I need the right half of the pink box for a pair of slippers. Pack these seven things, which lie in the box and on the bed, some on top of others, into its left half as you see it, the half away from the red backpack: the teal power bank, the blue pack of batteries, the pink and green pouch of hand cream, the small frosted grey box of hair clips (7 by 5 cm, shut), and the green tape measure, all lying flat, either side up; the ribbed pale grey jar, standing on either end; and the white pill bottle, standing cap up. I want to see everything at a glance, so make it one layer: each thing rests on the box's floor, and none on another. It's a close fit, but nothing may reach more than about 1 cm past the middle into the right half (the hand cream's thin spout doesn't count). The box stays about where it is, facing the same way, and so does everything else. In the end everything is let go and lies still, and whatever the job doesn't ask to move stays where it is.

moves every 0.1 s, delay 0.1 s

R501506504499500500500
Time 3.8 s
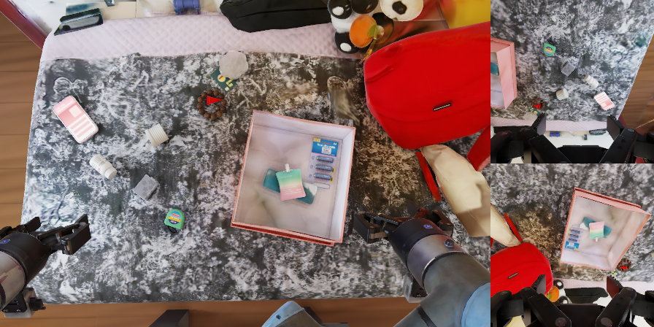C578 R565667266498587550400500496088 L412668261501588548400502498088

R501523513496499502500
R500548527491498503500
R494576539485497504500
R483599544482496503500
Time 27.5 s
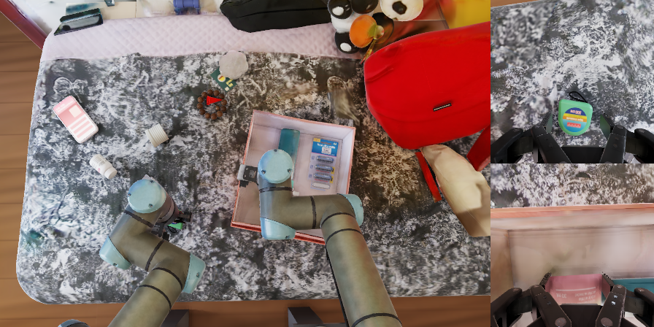C578 R516765287500600500524500597073 L444767265498599490401500517072

R498502499
hold
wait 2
R500505500
R500509500
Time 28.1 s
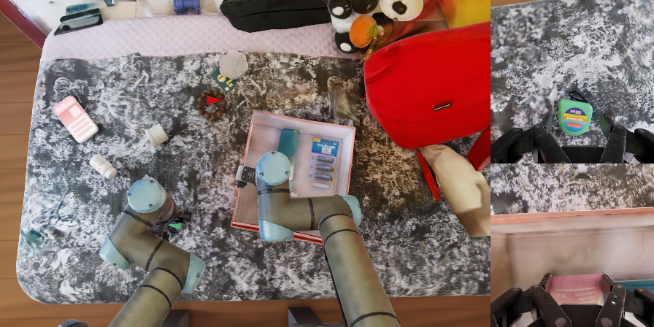C578 R515765287500600501525500597073 L444767265498599490401500517072

R501513500
R501513500
R501513500
R501512500
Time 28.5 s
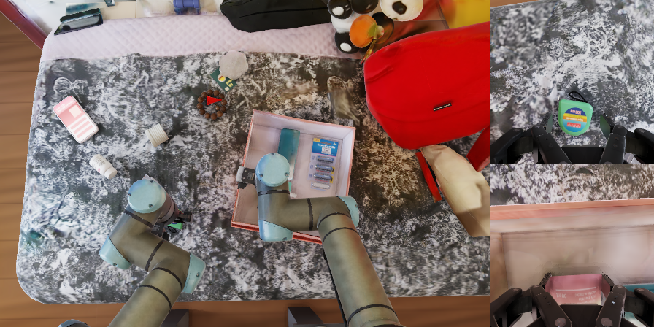C578 R515770287500600500525500597073 L444767265498599490401500517072

R501510500
R501509500
R500508500
R500508500
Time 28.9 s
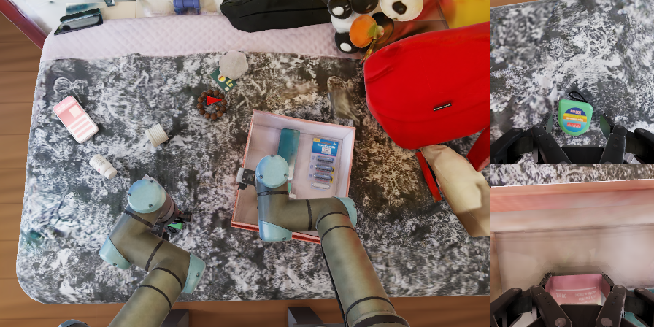C578 R515773287500600500525500597073 L444767265498599490401500517072

R500505500499500500514
R500502500499500500510
R500500500500500500510
R500499501500500500505
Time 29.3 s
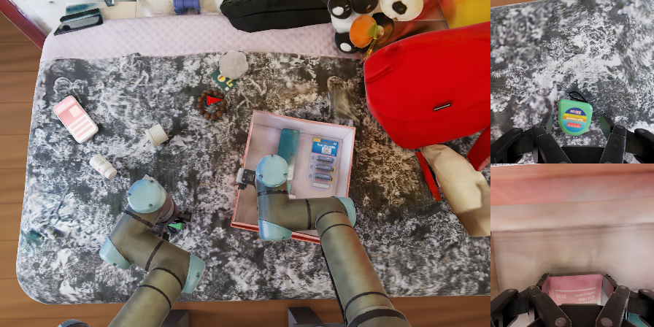C578 R515775287500600500525500597082 L444767265498599490401500517072

R500499501
R500499500
hold
hold
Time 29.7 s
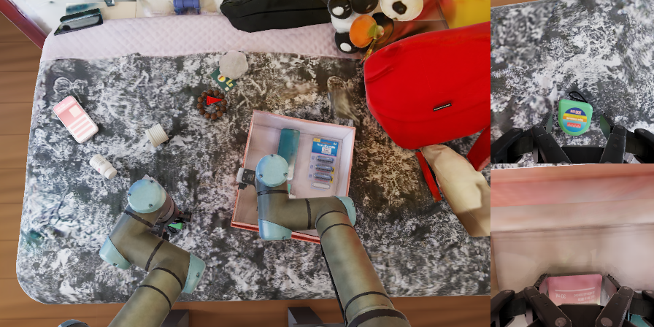C578 R515775287500600500525500597084 L444767265498599490401500517072

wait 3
R500488500
R501477500
R508466504501498500505
R516464507501496500505
R521468509500495500500
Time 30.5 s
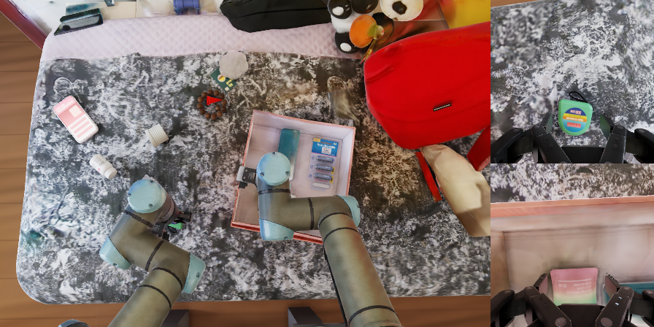C578 R516767287500600500524500597086 L444767265498599490401500517072

R519474508500495500500
R511487505
R505494502
hold
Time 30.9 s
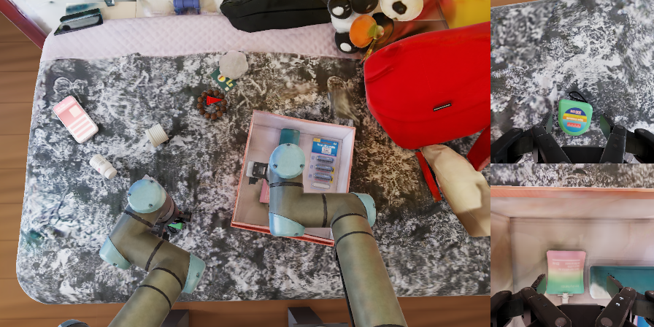C578 R522759289500600500519500598088 L444767265498599490401500517072

hold
R524505513
R578517538
R631529555
R601523538
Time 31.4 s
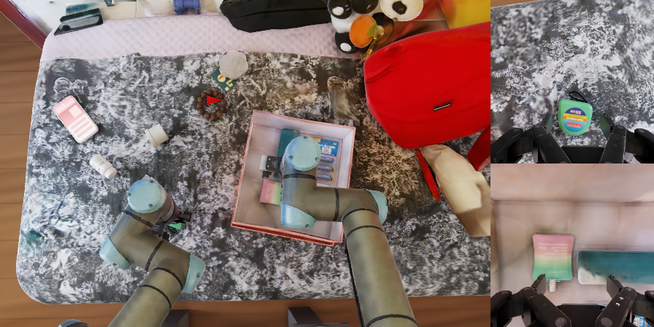C578 R538762297500600500519500598088 L444767265498599490401500517072

R572517520
R526506506
R522505505
hold
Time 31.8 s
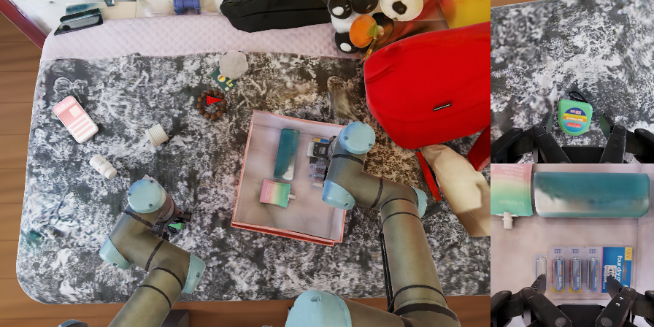C578 R563767304500600500519500598088 L444767265498599490401500517072

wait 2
R499505500
R499510501
R499514500500501500500
R500514500
R500514499
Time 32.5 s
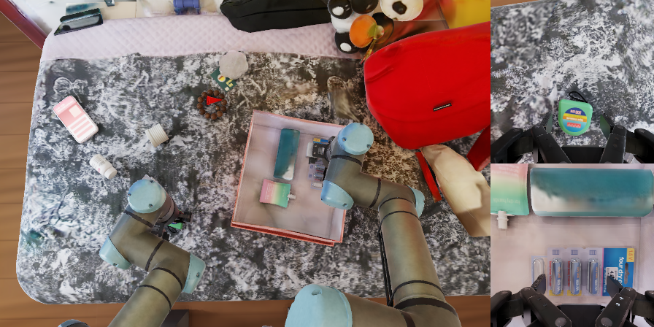C578 R563770305500600501519500598088 L444767265498599490401500517072

R500514500
R500509499499500500460
R500504499499500500460
R500501499500500500460
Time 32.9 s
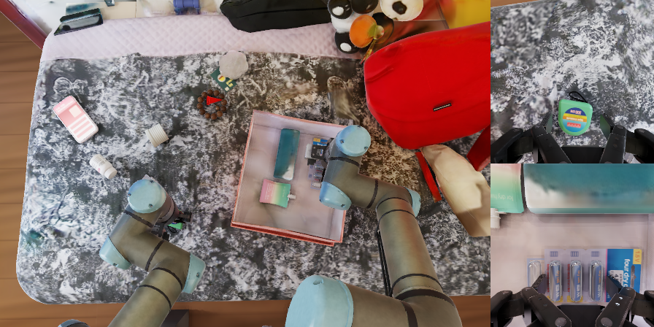C578 R563774305500600500520500598079 L444767265498599490401500517072

R499501500500500500460
R499499498500500500460
R499502499500500500460
R499499498500500500460
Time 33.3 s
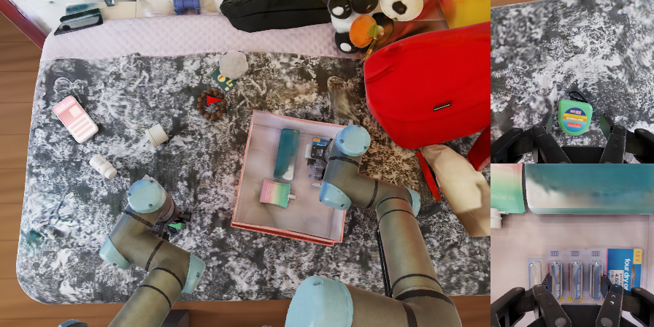C578 R563774304500600500519500598069 L444767265498599490401500517072

hold
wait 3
R500489500
R499478500
R491467501
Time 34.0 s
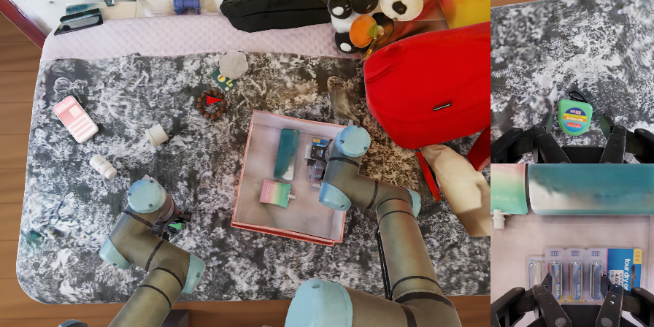C578 R562772304500600500519500598069 L444767265498599490401500517072

R483465502
R479468502
R481473502
R489485501
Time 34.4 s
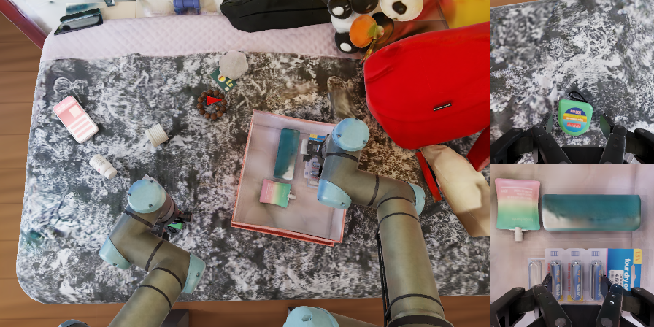C578 R557760304500600500519500598069 L444767265498599490401500517072

R496493501
hold
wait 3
R477503510
R422511526
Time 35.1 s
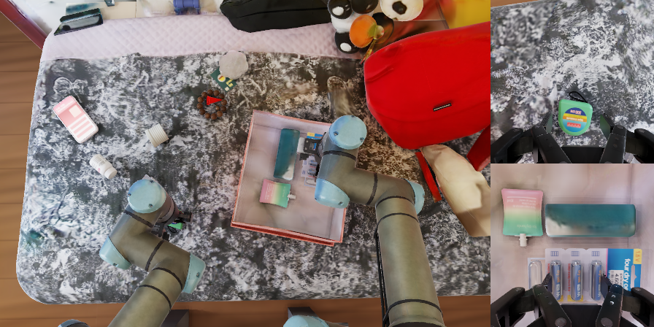C578 R554757305500600500519500598069 L444767265498599490401500517072

R368521534
R398518521
R428514508
R474506502
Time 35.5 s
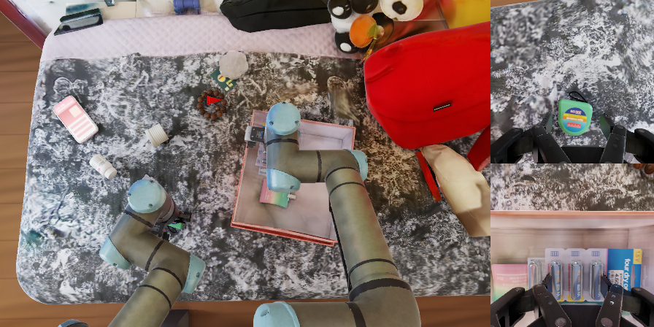C578 R520763314500600500519500598069 L444767265498599490401500517072

R478505502
hold
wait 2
R500506500
R500511501
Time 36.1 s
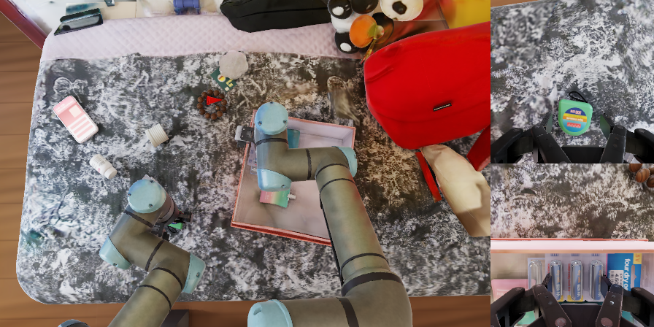C578 R514764315500600500519500598069 L444767265498599490401500517072

R500515502500501500490
R500515502
R500513501
R500511500
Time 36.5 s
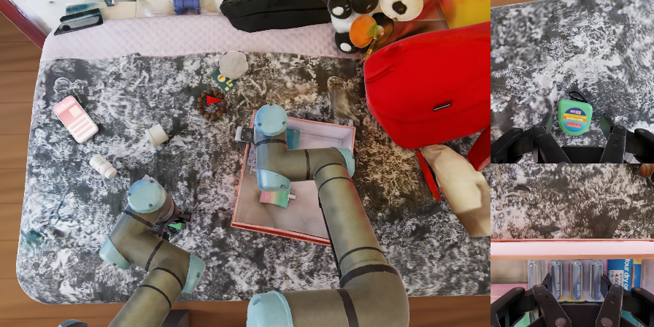C578 R514768316500600500520500598069 L444767265498599490401500517072

R500510500
R500510501
R500509501
R500509501
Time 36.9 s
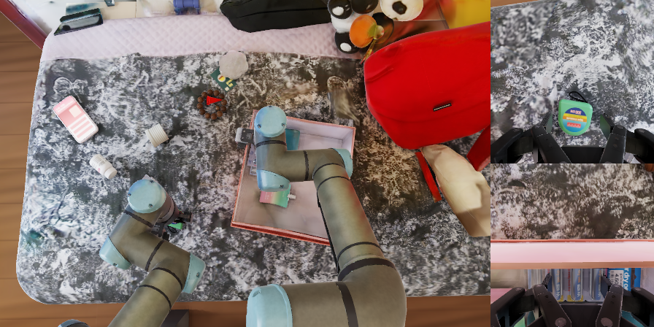C578 R514772316500600500520500598069 L444767265498599490401500517072

R500506500500501500514
R500504500500501500511
R500501499500500500511
R500500500500500500505
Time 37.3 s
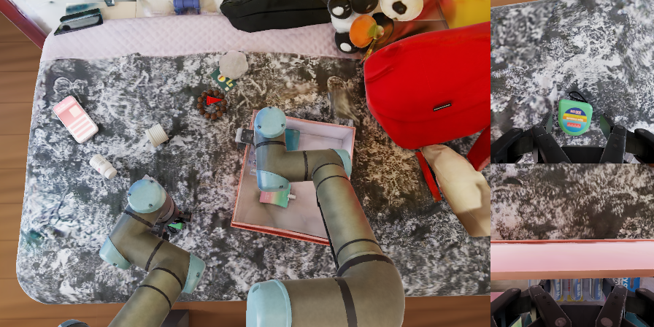C578 R514773316500600500521500598078 L444767265498599490401500517072

hold
hold
hold
hold
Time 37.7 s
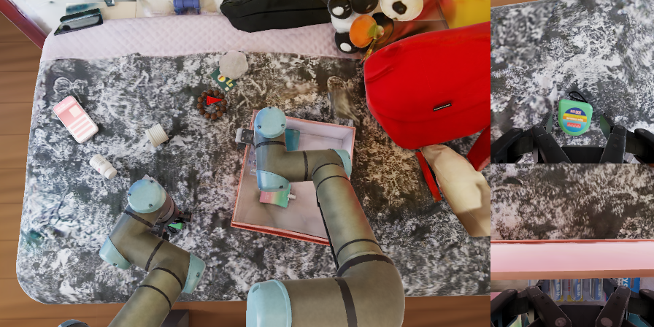C578 R514774316500600500521500598080 L444767265498599490401500517072

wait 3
R500483499
R501467497
R512450493500497499508
R522447489500493499508
R534445485501489498508
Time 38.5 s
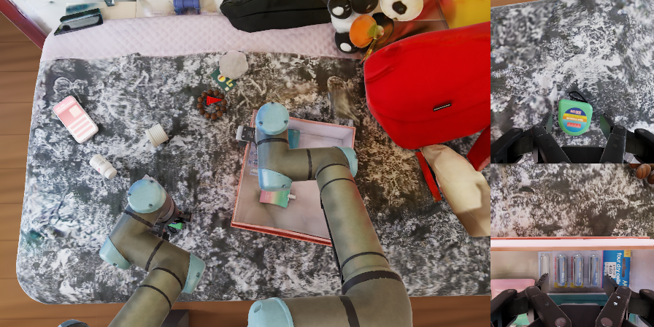C578 R516762314500600500519500598084 L444767265498599490401500517072

R537447483501488498500
R540448482501488498500
R540448482500488498500
R540448481500488498500
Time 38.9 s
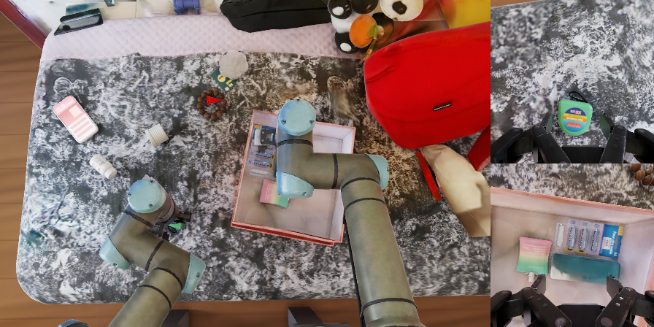C578 R530743308502600501505499600088 L444767265498599490401500517072

R540448481501487498500
R536453484501489498500
R532458486501490498500
R518476492500495499500
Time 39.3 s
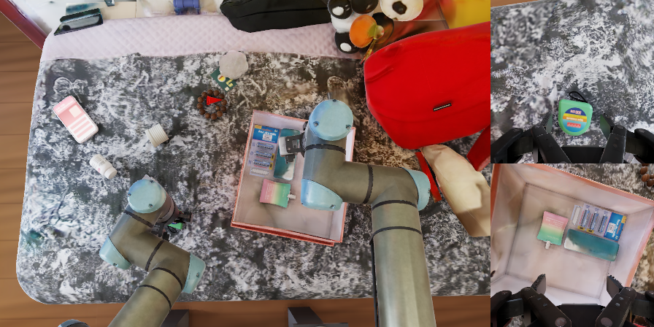C578 R543725302505600502490499599088 L444767265498599490401500517072

R508489497
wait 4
R503498500500499500500
R512494500500497500500
R524487499501495500500
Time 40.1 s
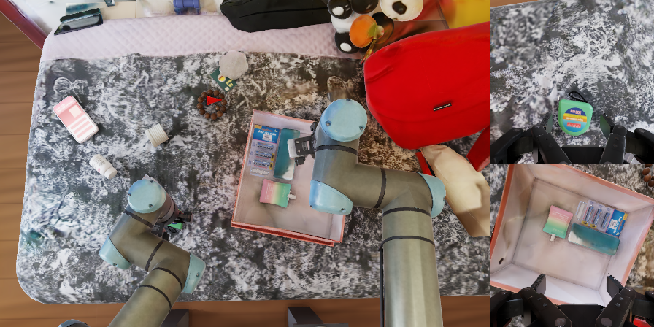C578 R547721300505600502486499599088 L444767265498599490401500517072

R537479497501493500500
R547473495501491500500
R555468491501489499500
R561465487502488499500
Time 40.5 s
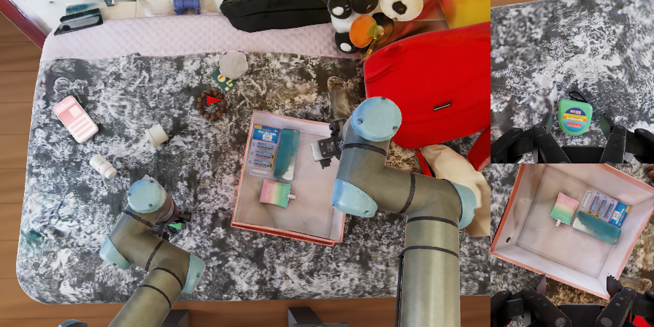C578 R561714299505600503477498597088 L444767265498599490401500517072

R565462482502487498500
R567461477501487498500
R566460472501486497500
R563460467501486497500
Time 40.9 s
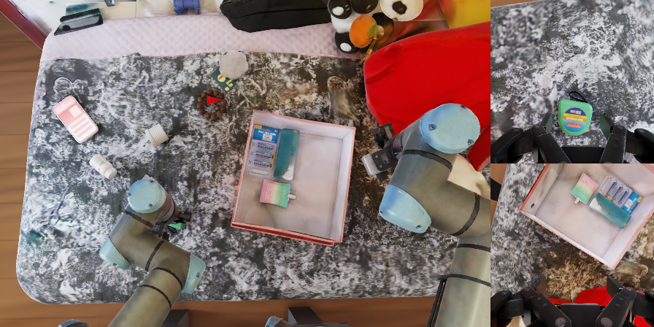C578 R584700292506600506462497592088 L444767265498599490401500517072

R558461465501486497500
R552464464500487497500
R545468465500488497500
R537472467500490497500
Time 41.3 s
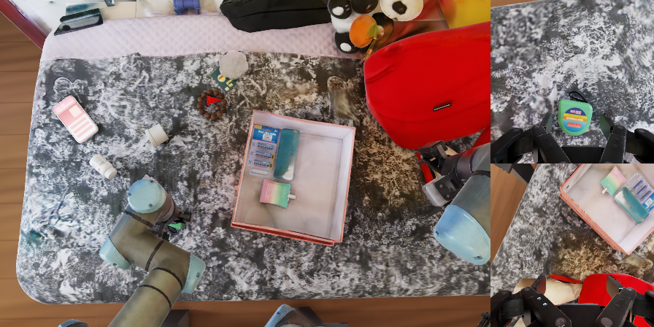C578 R604687279509599508447498585088 L444767265498599490401500517072

R529476471500492498500
R521482478500494498500
R512489486500496499500
R505495493
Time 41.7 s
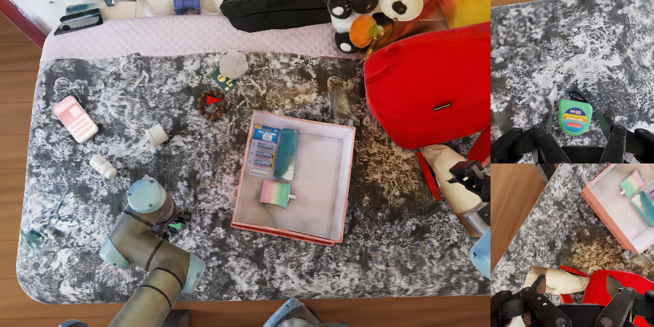C578 R614679270511599509439500579088 L444767265498599490401500517072

R500498498
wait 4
L500505500
L500510500
L500515499
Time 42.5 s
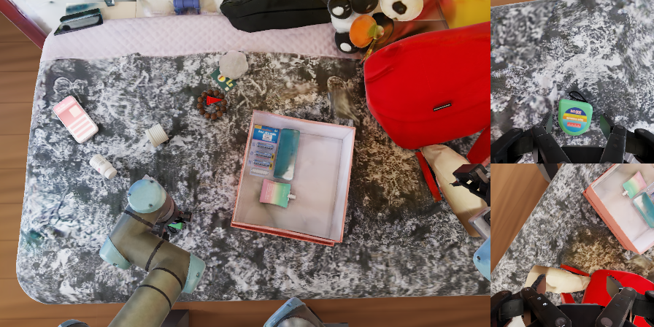C578 R615678269511599509438500579088 L444767265498599490401500517072

L500515499
L500514499
L500514500
L500509499500500500460
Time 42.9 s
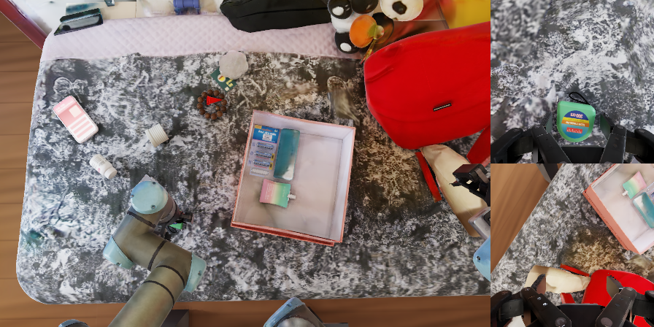C578 R615678269511599509438500579088 L444772265498599490401500517072

L500505499500500500460
L500501499500500500460
L500500500500500500460
L500500500500500500460
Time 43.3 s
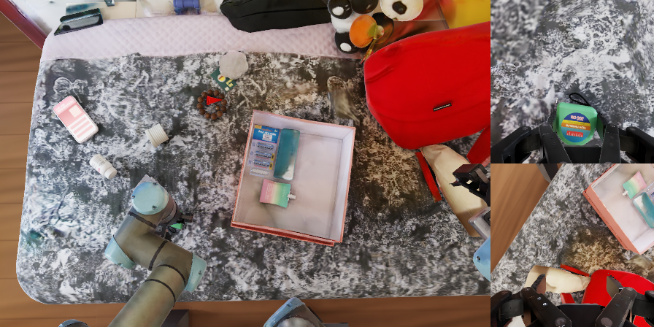C578 R615678269511599509438500579088 L444774265498599490401500517059

L500500500500500500460
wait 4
L501485500
L503470501
L516455505
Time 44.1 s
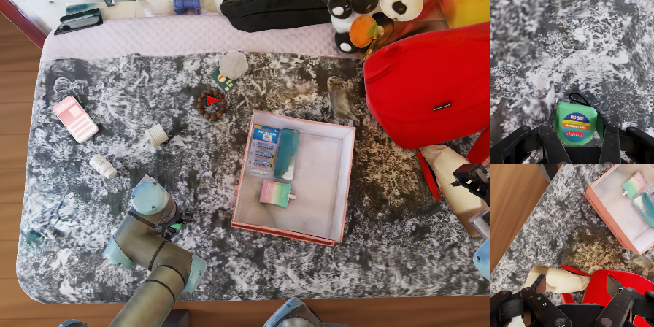C578 R615678269511599509438500579088 L444771264498599489401500517058

L528453507
L538451509
L539452509500501500490
L540452510
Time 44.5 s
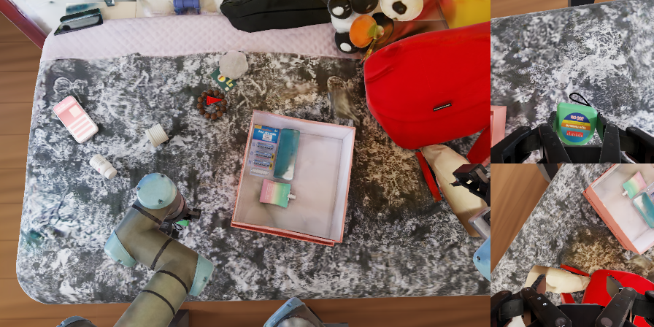C578 R615678269511599509438500579088 L453755267498599490401500517058

L540452510
L541452510500501499490
L541452510
L541452510
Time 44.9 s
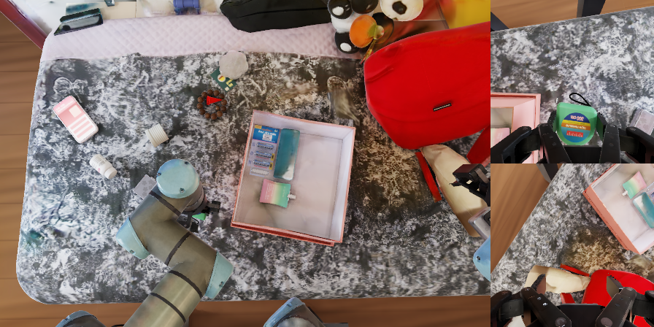C578 R615678269511599509438500579088 L468738270498599489402500518058

L540452510
L540453510500501500490
L540454509
L536458508
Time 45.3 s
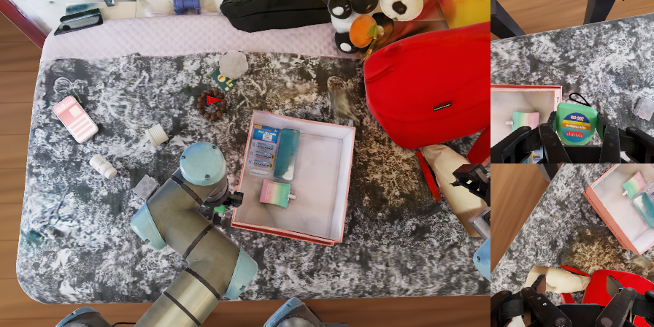C578 R615678269511599509438500579088 L482721273498599490402500519058

L532463507
L519479505
L509491502
hold
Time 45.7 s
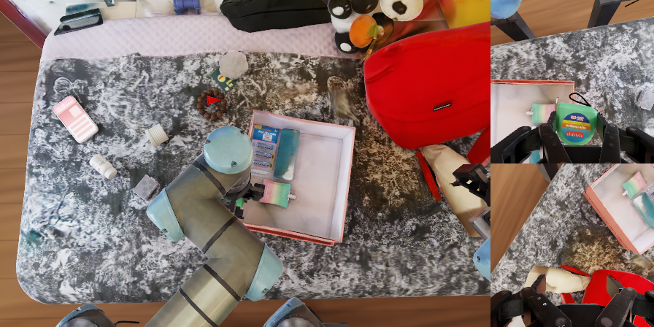C578 R615678269511599509438500579088 L492709275498599490402500519058

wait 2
L506508501
L521529503
L540559503
L555585499
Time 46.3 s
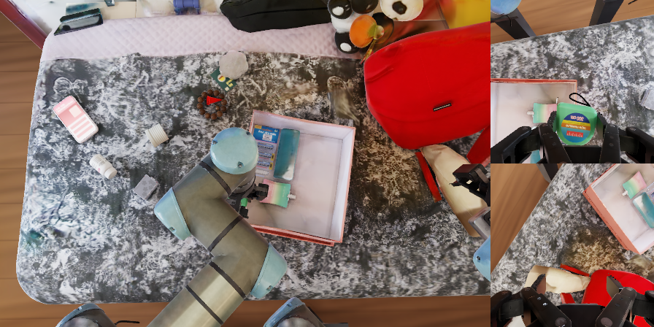C578 R615678269511599509438500579088 L496715276498599490402500519058

L559600492
L556604484
L546597478
L534579478
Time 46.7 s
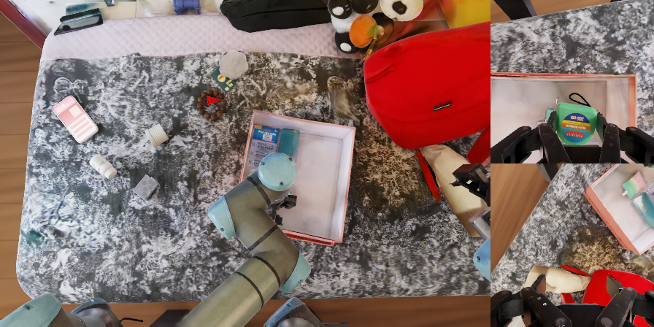C578 R615678269511599509438500579088 L516749272498599490402500519058

L521552483
L509524492
L502507497
L500501500
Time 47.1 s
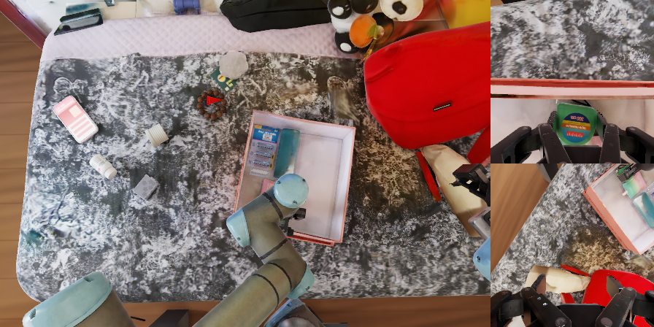C578 R615678269511599509438500579088 L523767267498599490402500519058

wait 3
L500504500
L500508499
L500511498
L499512498
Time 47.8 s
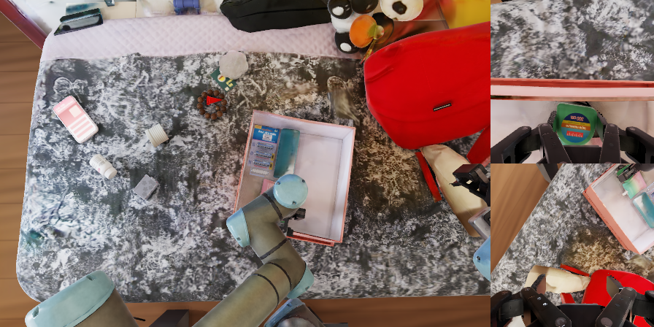C578 R615678269511599509438500579088 L523768267498599490402500519058

L500510498
L499509499
L500507499
L499507499
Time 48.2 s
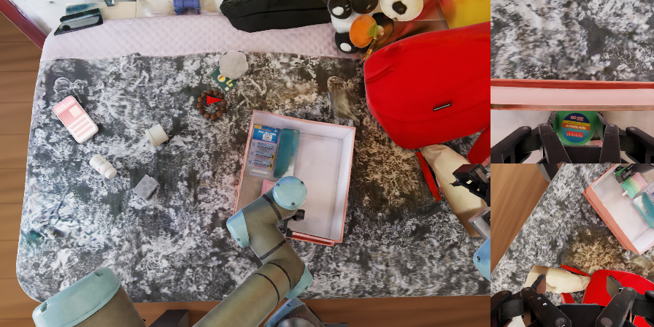C578 R615678269511599509438500579088 L523772266498599490402500519058

L500505499500501500514
L500503499500501500509
L500501500500501500509
L499500500500500501505
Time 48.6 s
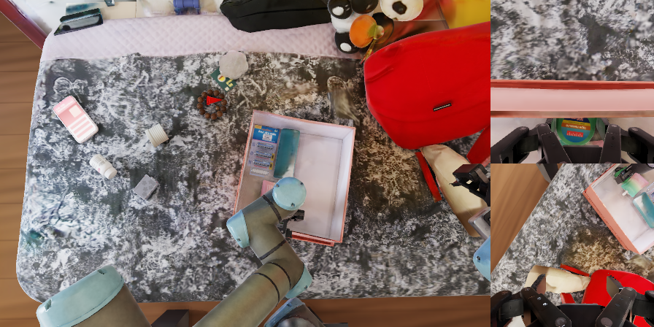C578 R615678269511599509438500579088 L523773266498599490402500520066

hold
hold
hold
hold
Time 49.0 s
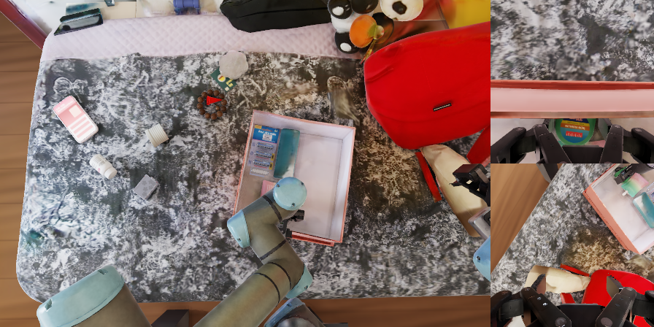C578 R615678269511599509438500579088 L523773266498599490402500520067

hold
hold
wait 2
L500485500
L500470501
